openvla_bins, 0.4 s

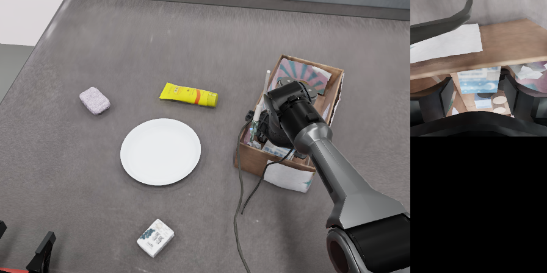R 171 17 774, 16 31 94, -84 -45 30, 74. L -312 164 597, 20 -74 64, -98 -20 7, 86. Camera 704, 0 -59 -81

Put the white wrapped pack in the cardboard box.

128 128 129 128 128 128 223 128 128 128 128 128 128 255
